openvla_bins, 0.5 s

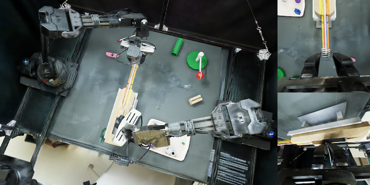R -88 122 792, -38 -9 92, -52 84 -13, 0. L -16 -140 881, -15 70 70, -97 -24 4, 33. Camera 936, 0 -25 -97

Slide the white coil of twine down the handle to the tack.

128 128 128 128 128 128 0 126 136 125 128 128 128 0
